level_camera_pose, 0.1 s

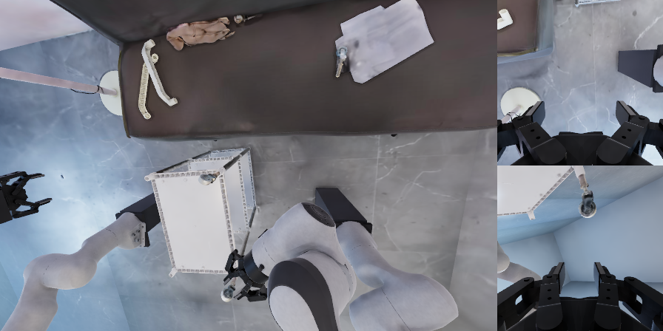R -104 379 -435, -57 15 -81, 74 -32 -59, 36. L -823 466 -225, 0 100 1, 2 1 -100, 85. Camera 882, -16 96 -23, 99 17 0
R474595141443515419574468441036 L294617194500600501502501400085

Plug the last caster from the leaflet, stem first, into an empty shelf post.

R471598155441522422564455438036
